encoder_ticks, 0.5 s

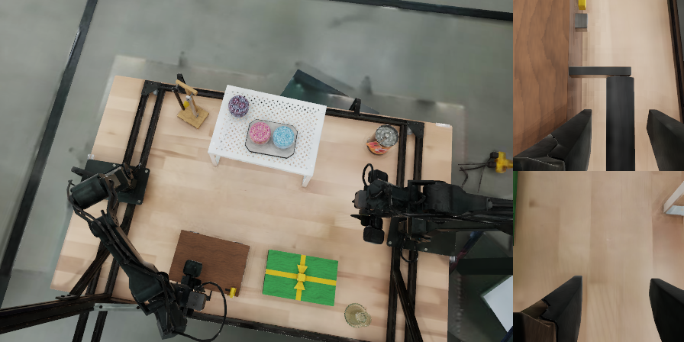R joints 1 54 59 -66 1 1, -1 -244 218, 0 46 -89, 100 0 0, 33. L joints -50 113 76 -34 -20 -43, -302 145 67, -4 -46 -89, -100 7 0, 27. Camera -198 -5 1147, 27 4 -96, 16 -99 0
2065,2664,2716,1294,2061,2064,33,1480,3331,2908,1664,1816,1563,27

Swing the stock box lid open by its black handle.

2065,2664,2716,1294,2061,2064,34,1478,3331,2902,1669,1810,1562,5
